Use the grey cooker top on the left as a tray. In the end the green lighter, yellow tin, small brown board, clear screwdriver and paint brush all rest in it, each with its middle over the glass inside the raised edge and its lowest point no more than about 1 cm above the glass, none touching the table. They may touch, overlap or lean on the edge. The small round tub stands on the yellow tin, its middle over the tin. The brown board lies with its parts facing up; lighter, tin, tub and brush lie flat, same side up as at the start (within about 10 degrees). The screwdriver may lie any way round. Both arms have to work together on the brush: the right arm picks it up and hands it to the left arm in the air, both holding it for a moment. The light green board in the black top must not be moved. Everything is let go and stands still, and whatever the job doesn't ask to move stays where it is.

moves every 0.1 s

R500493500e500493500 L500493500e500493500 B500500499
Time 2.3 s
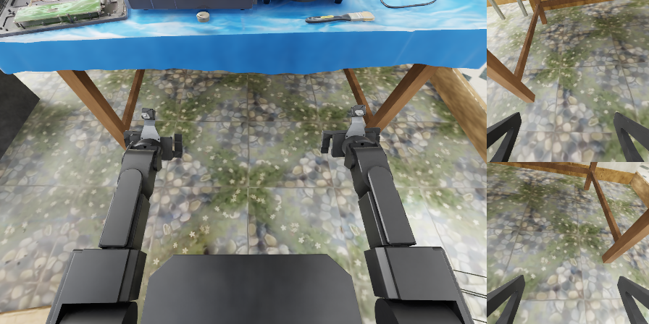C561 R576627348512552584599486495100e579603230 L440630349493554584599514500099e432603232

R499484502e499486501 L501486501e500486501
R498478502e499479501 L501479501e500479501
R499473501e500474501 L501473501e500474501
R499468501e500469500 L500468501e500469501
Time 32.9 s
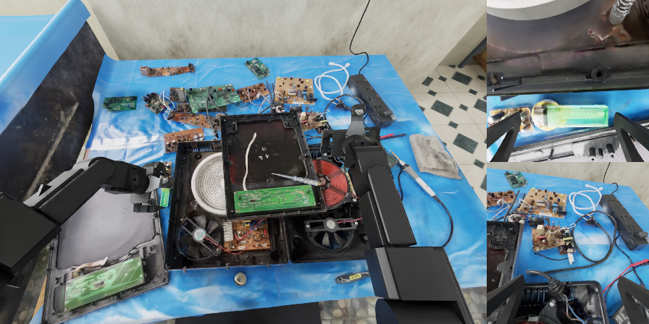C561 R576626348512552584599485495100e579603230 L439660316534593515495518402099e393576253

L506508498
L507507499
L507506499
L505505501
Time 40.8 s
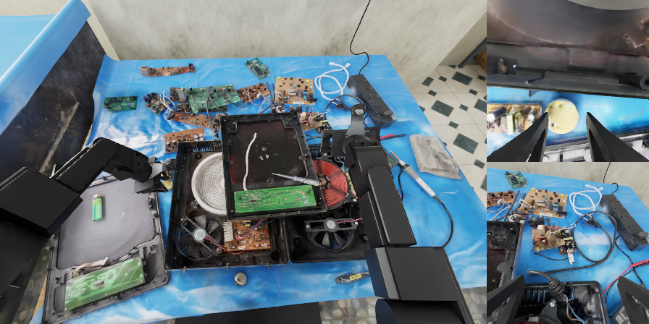C561 R576626348512552584599485495100e579603230 L439662322535594503512498401040e400577264

hold
hold
L500499501501500501525
L499499501501500501525
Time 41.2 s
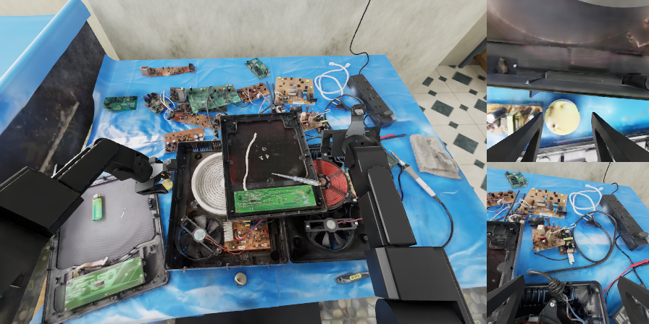C561 R576626348512552584599485495100e579603230 L439662322535594503512499401057e401577264

L500499500500500500514
hold
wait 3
L501500500
L502502500
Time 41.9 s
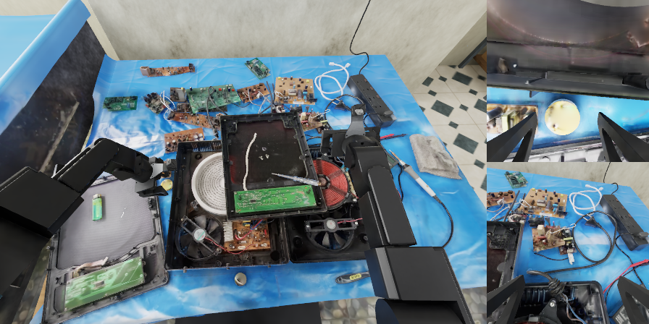C561 R576626348512552584599485495100e579603230 L439662322534594503512499401065e401577264

L502504500500500500493
L502505499500500500494
L500506498499500500493
L500506498
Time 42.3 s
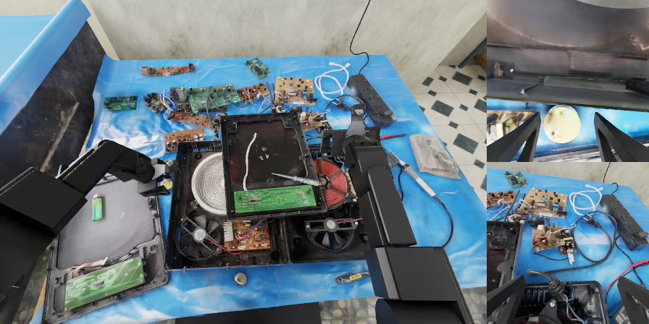C561 R576626348512552584599485495100e579603230 L440664322535594503512499401056e402577264

L500504500499500501465
L500500501500500501467
L499499501500500501482
L499499500500500500485
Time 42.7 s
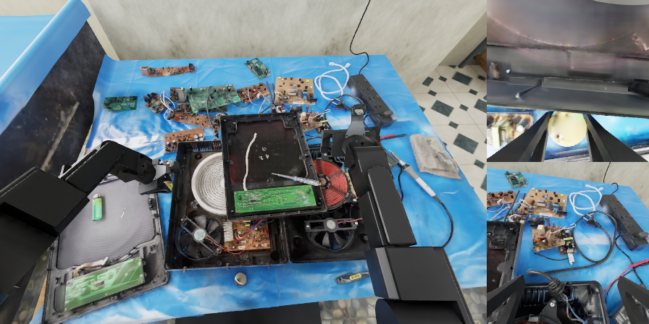C561 R576626348512552584599485495100e579603230 L440665322535594503512499401038e402577265

L499499500500500500485
L499499500500500500485
L497489500
L496478499
L484465497502498500490
L468457494502495500490
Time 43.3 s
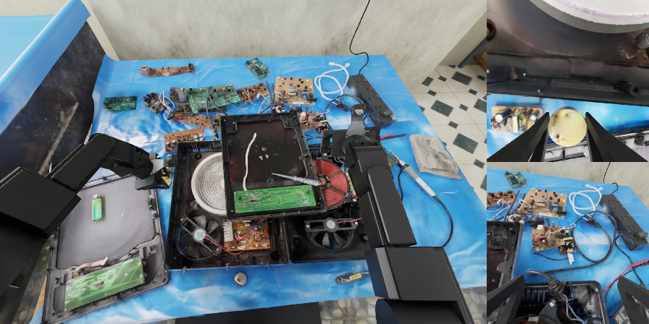C561 R576626348512552584599485495100e579603230 L441658323535594503512498401038e400577263

L448473483501492501490
L440487481502489501490
L444504478500490501490
L452513480499492501490
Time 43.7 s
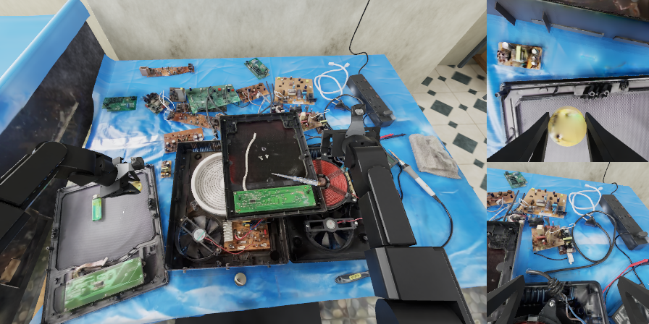C561 R576626348512552584599485495100e579603230 L420652316535593509524500403038e388571251

L473521489499495501490
L486530491498497502490
L495526490497499501490
L501519494
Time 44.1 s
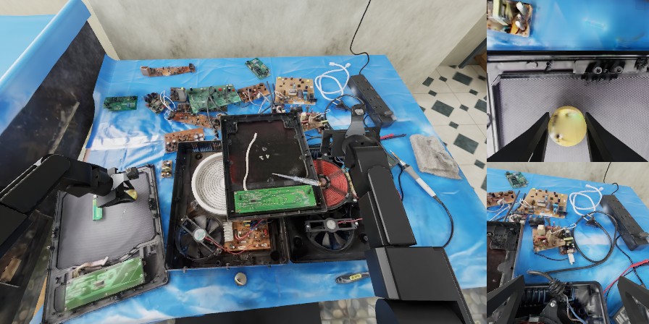C561 R576626348512552584599485495100e579603230 L414661313533594509528500404038e389571251

L501507500
L498501501
hold
hold
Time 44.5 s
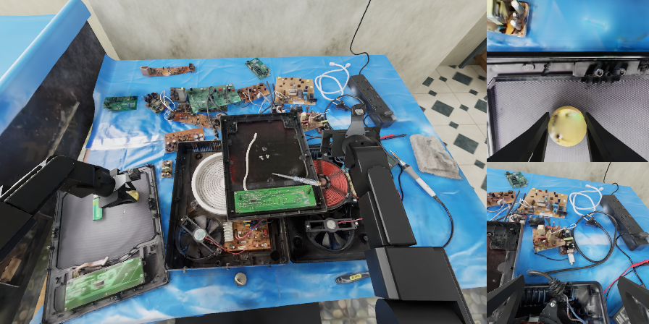C561 R576626348512552584599485495100e579603230 L415662313533594509527499404038e389572252

L499500500500499500517
L499500500500499500517
L499499500500500499514
hold
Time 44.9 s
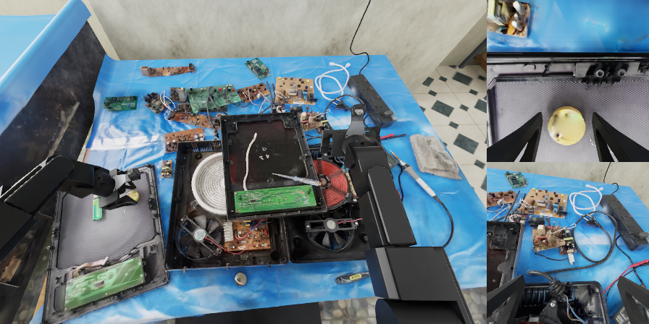C561 R576626348512552584599485495100e579603230 L415662314534594509528499404053e389572252

hold
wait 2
L500488500
L500477501
L509465518501503501510
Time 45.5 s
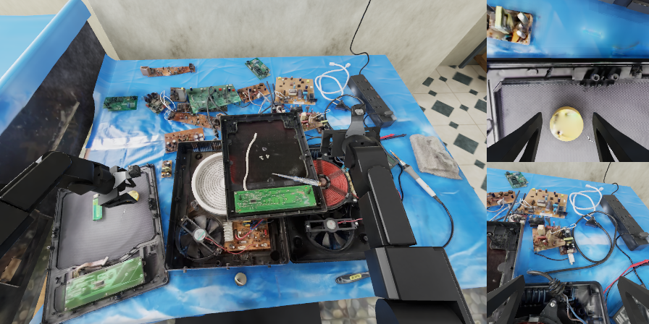C561 R576626348512552584599485495100e579603230 L416659314533594508528498404053e389571252

L513461529501505503510
L529470550503507503520
L541481562504509502515
L545502551500508501518
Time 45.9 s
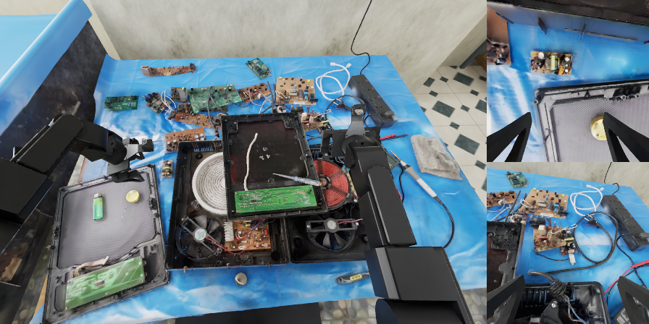C561 R576626348512552584599485495100e579603230 L426648332526596506516502401079e396570266

L536517535497506503511
L518525515497502502506
L510525502
L499517494497500501500
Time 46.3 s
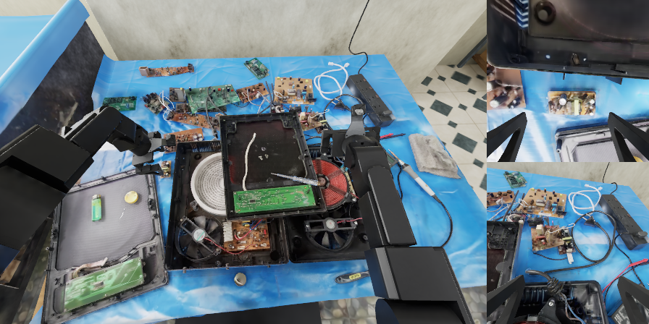C561 R576626348512552584599485495100e579603230 L434656339525597503512500401087e407569279

L497508494
hold
L504498502
L505499500
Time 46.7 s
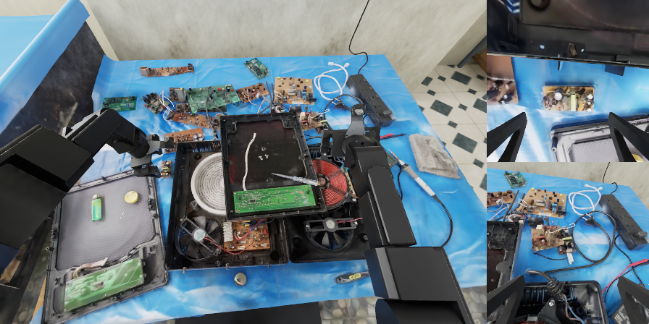C561 R576626348512552584599485495100e579603230 L432657339524597502512499401087e407569280

L505499500
L505499500
L503499500
hold
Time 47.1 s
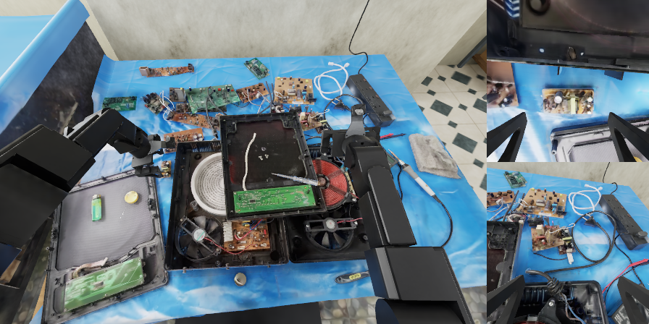C561 R576626348512552584599485495100e579603230 L433658339524597502512499401087e407569280

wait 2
L501505499
L502509499
L502513497499501501500
L501513498499502501500
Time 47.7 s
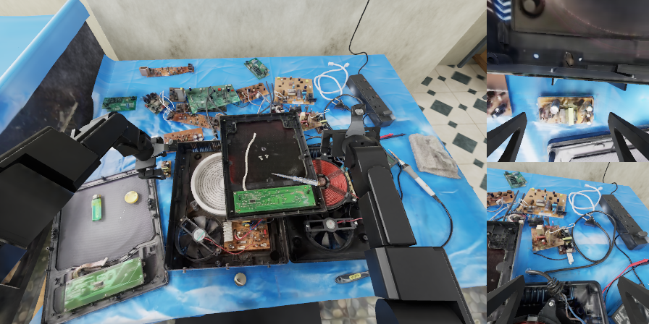C561 R576626348512552584599485495100e579603230 L435661338526597502511499401087e410570281

L499509499
L499506501
L498504501
L498503501
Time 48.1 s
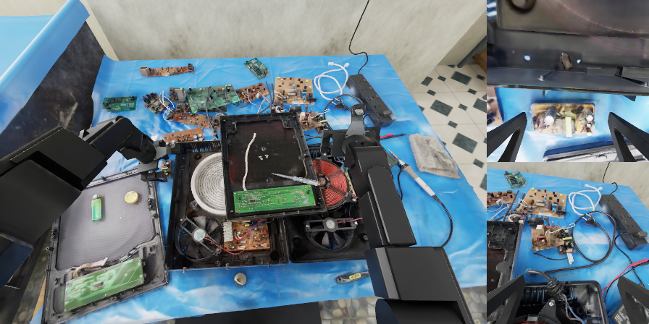C561 R576626348512552584599485495100e579603230 L435664338526597501510498401087e412570283

L498502502
L499501502
L499501502
L499502501
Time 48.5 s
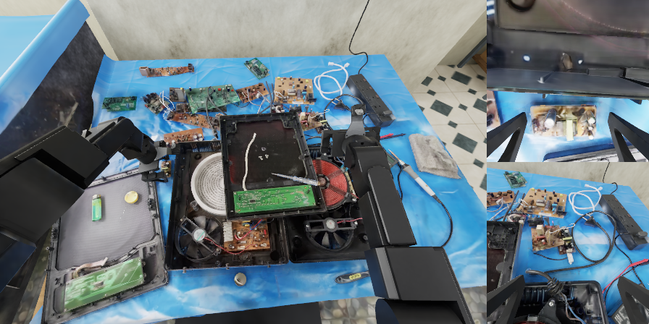C561 R576626348512552584599485495100e579603230 L436665338526597501510498401087e413570284

L499502501
L499502500
L499502500500500502463
L499502500500500502463
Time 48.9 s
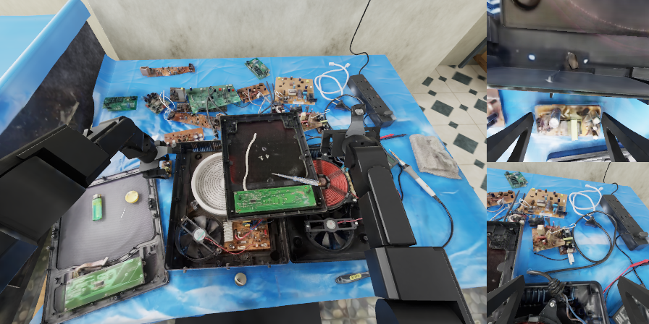C561 R576626348512552584599485495100e579603230 L436665339525597502511500401073e414569284

L499501497500500501478
L499501497500500500485
L499500498500500500485
L497501498499500500485
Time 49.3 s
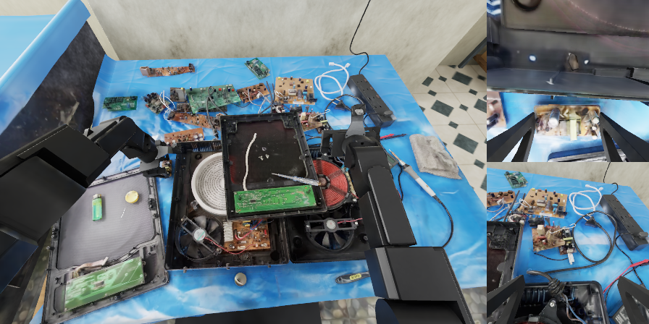C561 R576626348512552584599485495100e579603230 L436665339525597502510500401066e413569284

L497489498
L494477498
L483464493502498499490
L470456488503496499490
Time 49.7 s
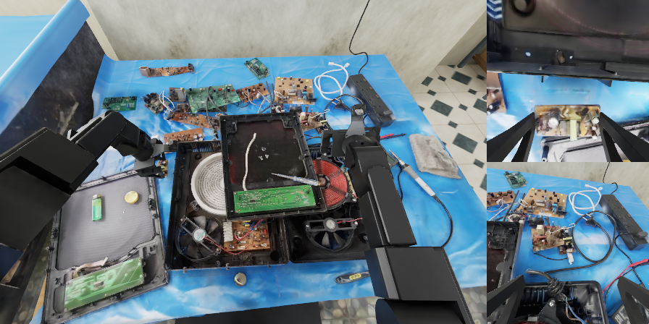C561 R576626348512552584599485495100e579603230 L433657335523597499512496401066e406570277

L456469475504495499490
L451484468504493499490
L448493459502492500490
L447493460501492501490
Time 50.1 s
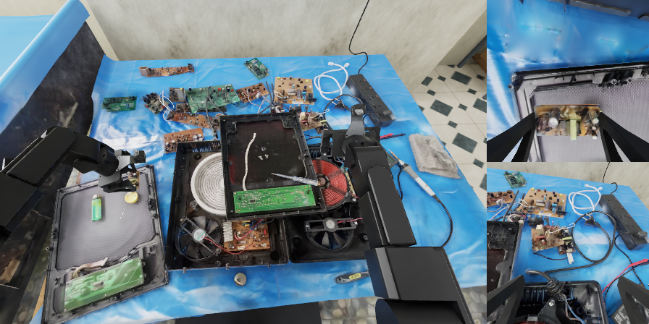C561 R576626348512552584599485495100e579603230 L414653320524597503522497402066e390569259

L452497466502494500490
L457503472502494500490
L474515482500497501490
L489525493
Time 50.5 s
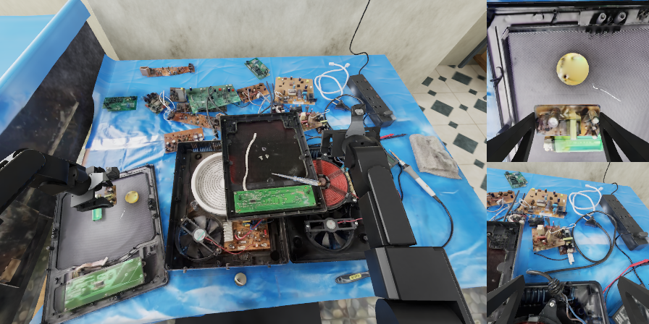C561 R576626348512552584599485495100e579603230 L399657311523597506527500404066e384566250

L499523498
L505517503
L502505506
L500498506
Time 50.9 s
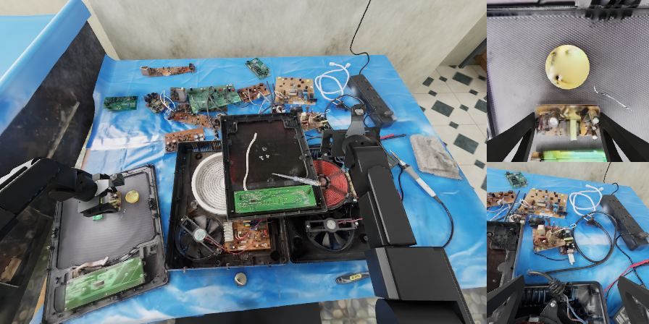C561 R576626348512552584599485495100e579603230 L400663309523597505528498404066e386568252

L500497505
L500496505
L500496505
L500497504
L500497504
L500498502
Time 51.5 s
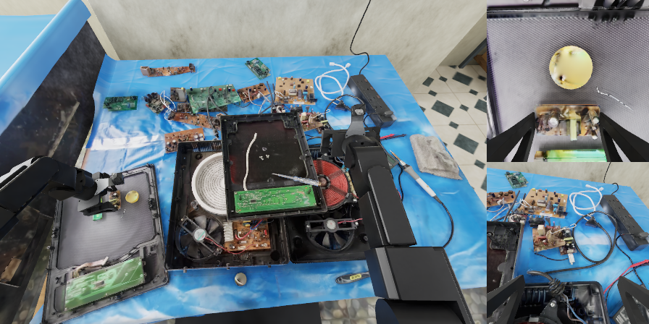C561 R576626348512552584599485495100e579603230 L400663310524597505528499404066e386567253

L500498501
hold
hold
L500499500500500500517
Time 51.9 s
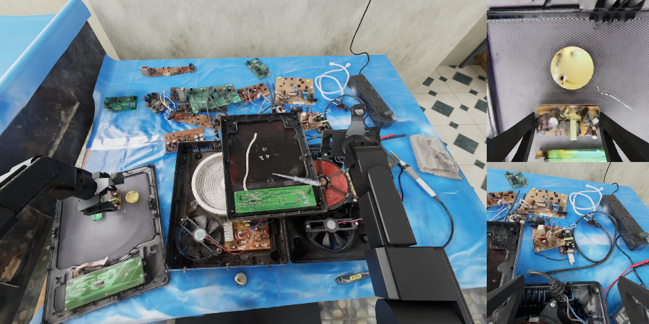C561 R576626348512552584599485495100e579603230 L400663311524597506528499404067e386567253

L500499500500500500517
L500499500500500500513
hold
hold
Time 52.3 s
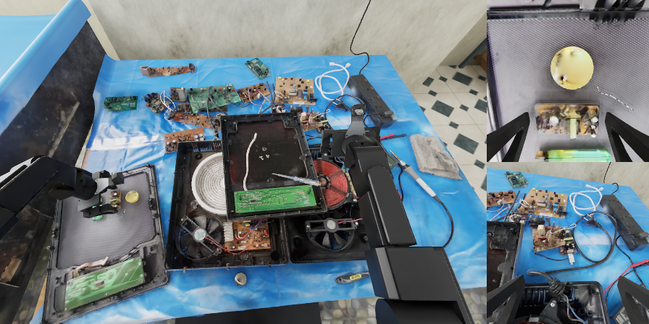C561 R576626348512552584599485495100e579603230 L400663311524597506528499404081e386567253

hold
hold
L500487500
L500475500
L503455499
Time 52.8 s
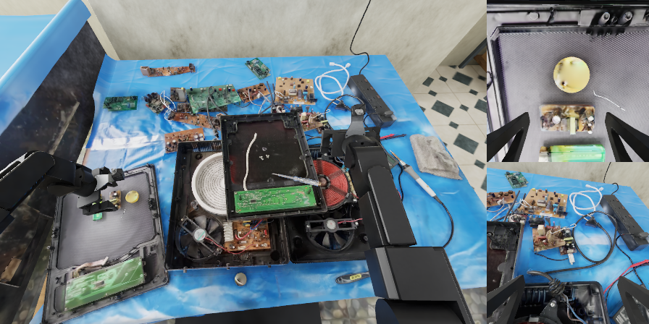C561 R576626348512552584599485495100e579603230 L402659311524597505528498404081e385567252

L504444492
L507454490503501501500
L509467494504501501500
L507484494
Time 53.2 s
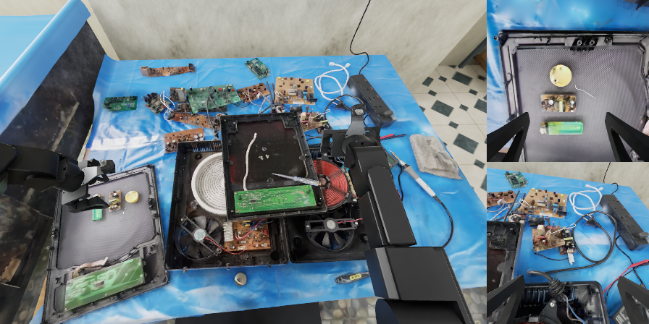C561 R576626348512552584599485495100e579603230 L406641308524597506528499404081e380564241

L499494497
L495497498
L495498498
L495498498
L495498498
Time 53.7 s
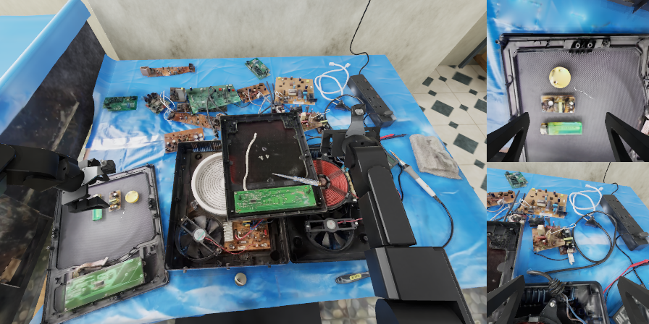C561 R576626348512552584599485495100e579603230 L406641307524597506528499404081e380564240

L495498498
L498499499
hold
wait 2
Le494486506
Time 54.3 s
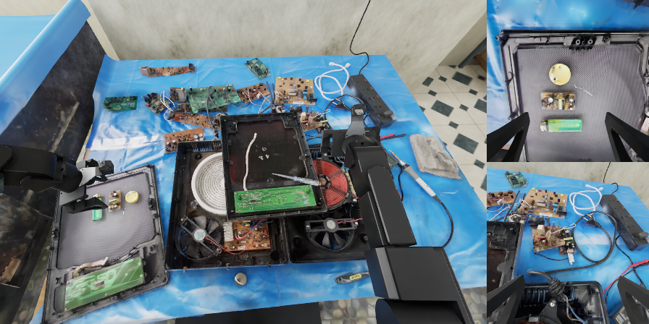C561 R576626348512552584599485495100e579603230 L405641308524597508529500404081e379562240

Le488474512
L497499495498503501500e486467518
L500496503e489467521
L501498501e490465523
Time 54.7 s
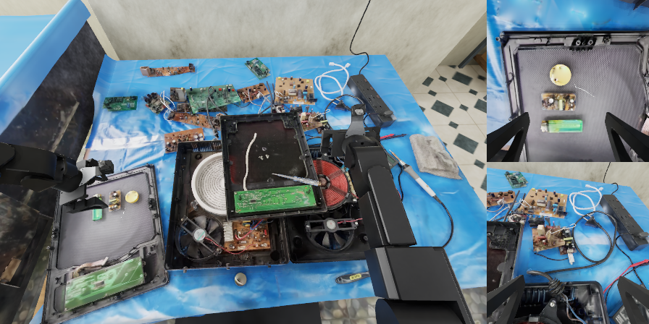C561 R576626348512552584599485495100e579603230 L406641307524597506527499404081e375554245

L498500498e491462524
L495499498e493464522
L496499498
L496499498
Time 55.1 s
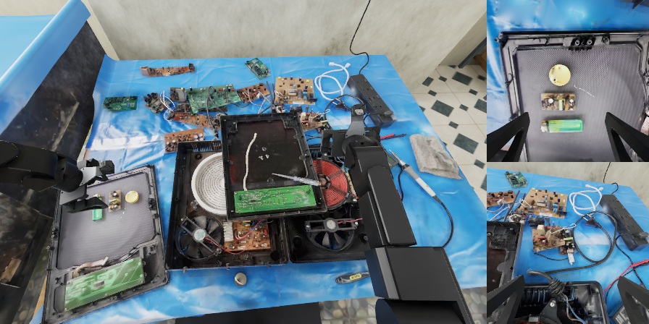C561 R576626348512552584599485495100e579603230 L405640307523597506527499404081e374547250

L498500499e497482511
Le498484511
L496499498
L499501497
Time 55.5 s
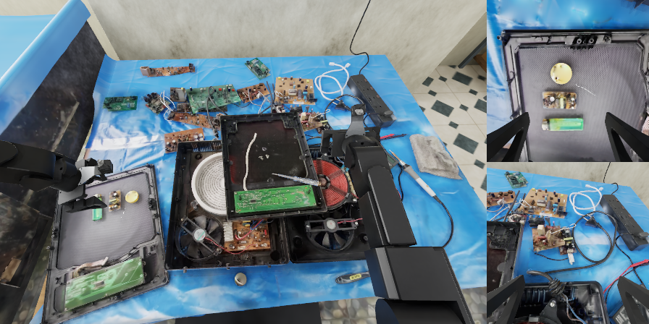C561 R576626348512552584599485495100e579603230 L405640307523597506528500404081e373544252

L501501497
hold
L499498501
L499498502
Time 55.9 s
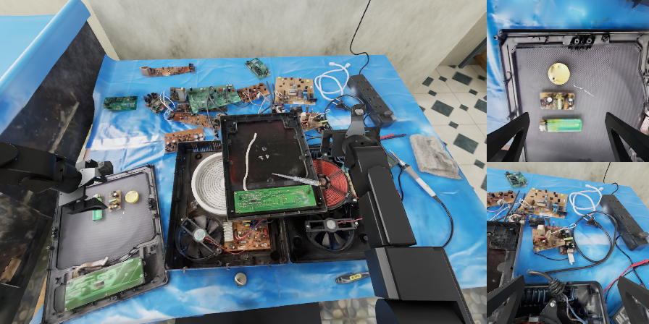C561 R576626348512552584599485495100e579603230 L405641307524597506528499404081e373544252

hold
hold
hold
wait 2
L519499489499492501500
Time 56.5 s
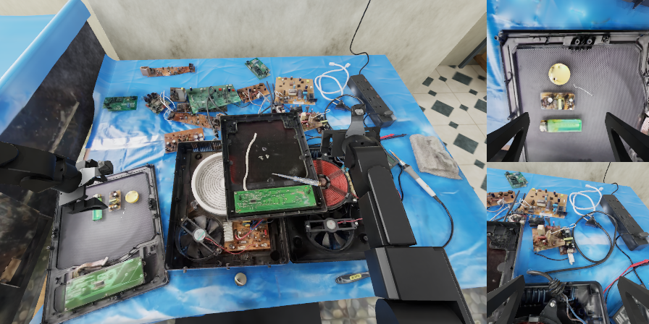C561 R576626348512552584599485495100e579603230 L405640308523597508533500405081e373544251

L538500477499484501500
L559504457498486498495
L567502454498484497495
L570496459500483497493
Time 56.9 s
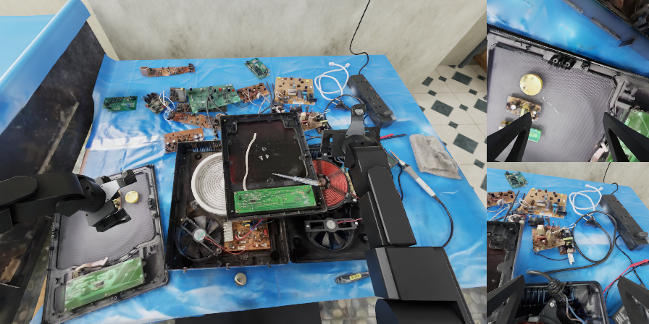C561 R576626348512552584599485495100e579603230 L421642295514598514560502420075e373548244

L573496461500483496500
L579498459499483494495
L580498460500483494500
L577497460500482494495
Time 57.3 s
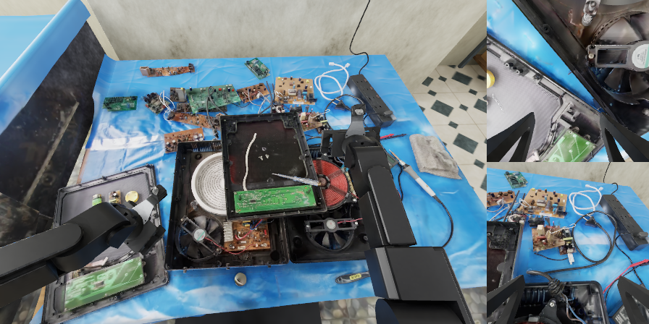C561 R576626348512552584599485495100e579603230 L444642282508598520581505442068e380564237

L575498458499481494500
L575500454497481494495
L574501453497481494500
L572501456497481495495
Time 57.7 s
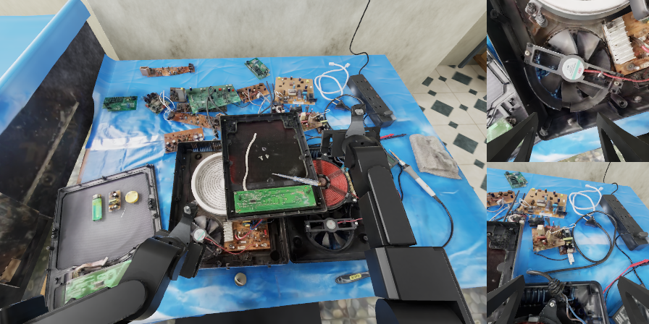C561 R576626348512552584599485495100e579603230 L469641268503597524595504470062e400587228

L571502454496480495500
L565510459497482496500
L559519460495484498500
L540529474496490501500
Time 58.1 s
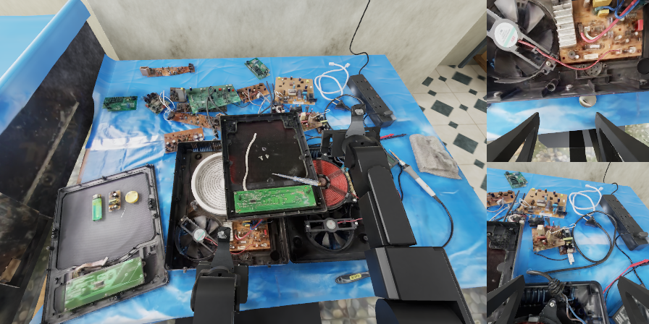C561 R576626348512552584599485495100e579603230 L492644255502597523600499495059e425601217

L530537484496496500500
L513536493498498502500
L510532493497499501500
L506517496
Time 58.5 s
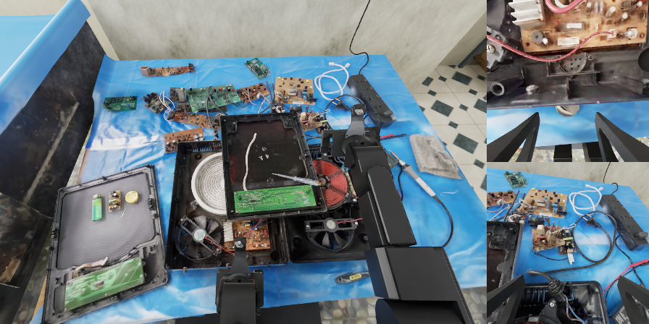C561 R576626348512552584599485495100e579603230 L499657253501598522600499496059e433604214

L502506496498498501500
L501501496
L502500497
L502500497
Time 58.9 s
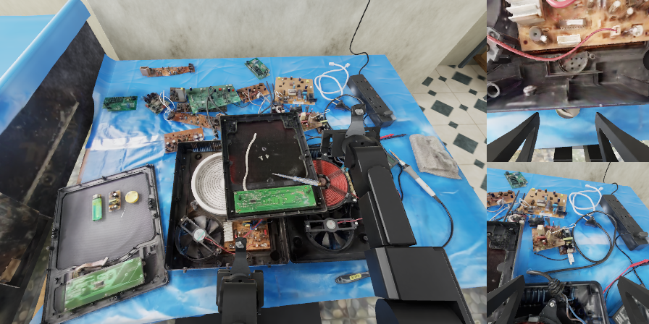C561 R576626348512552584599485495100e579603230 L499658253501598522600500496059e434604214

L502500497
L502499497
L501499498
hold
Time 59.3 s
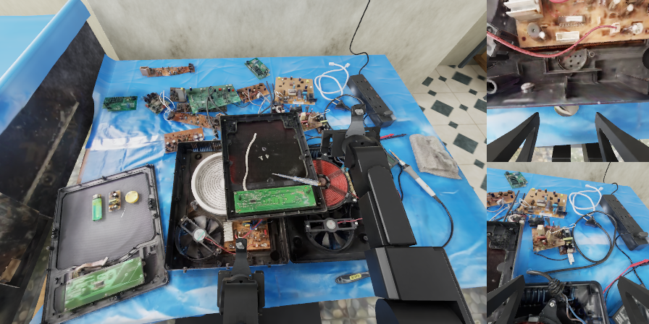C561 R576626348512552584599485495100e579603230 L499658252501598521600500497059e435604213

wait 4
L500504502
L499508503
L499510502
L498510502
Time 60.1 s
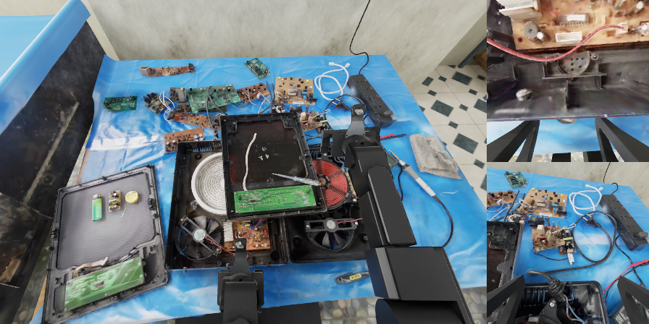C561 R576626348512552584599485495100e579603230 L499661253501598521600500498059e435604213

L499508501
L499505501
L500504500
L501503501
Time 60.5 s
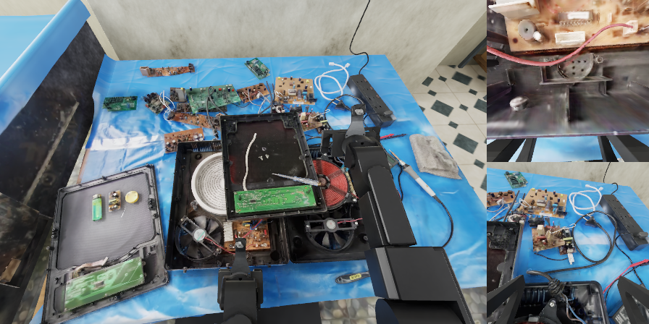C561 R576626348512552584599485495100e579603230 L499663253500598521600500498059e436604213

L500503500
L500503500
L500503501
L501503500
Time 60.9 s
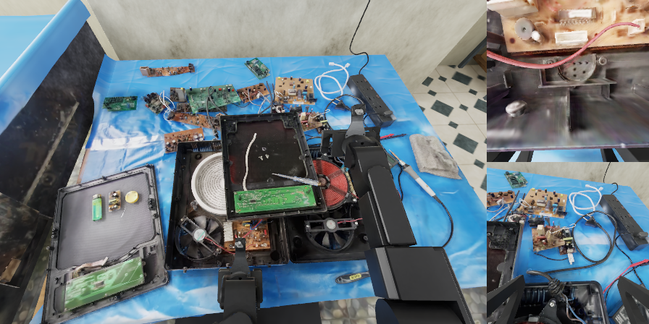C561 R576626348512552584599485495100e579603230 L498665253500598521600500498059e436604213

hold
hold
L500500500500500500460
L500499500500500500460
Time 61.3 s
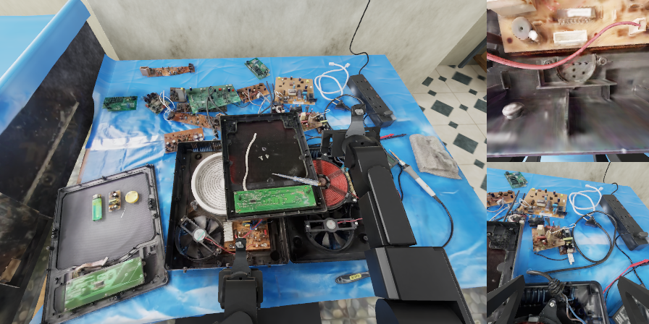C561 R576626348512552584599485495100e579603230 L499665254500598521600500498037e436604213

L500499500500500500473
L500499501500500500486
L500499500500500500486
L500499501500500500486
L500488498
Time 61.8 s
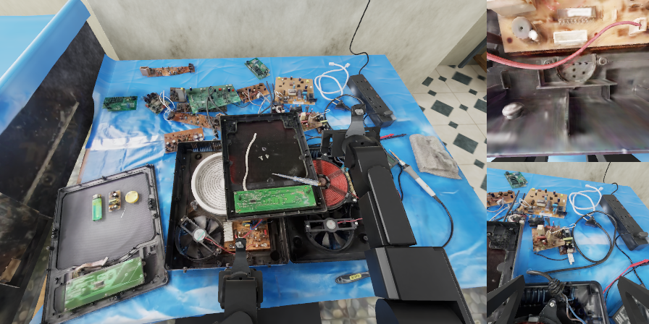C561 R576626348512552584599485495100e579603230 L498665253499598520600501498031e436604213

L500477496
L497458496
L491445495
L473450507502507497490
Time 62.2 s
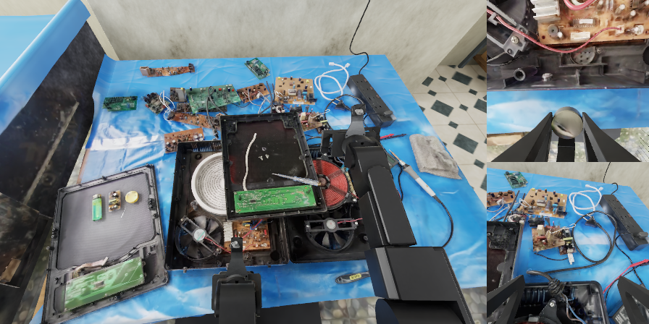C561 R576626348512552584599485495100e579603230 L495650251499598518600501497031e430602214

L463459518503512496490
L446473535506516499490
L445485540505520498490
L439488547507520500490
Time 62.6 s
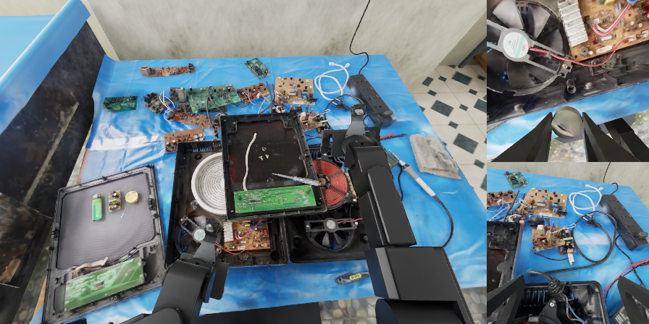C561 R576626348512552584599485495100e579603230 L478643260510598517596495471031e406591225

L437489547506519501490
L438489546506519501490
L438491545506519501490
L434493545506518502490
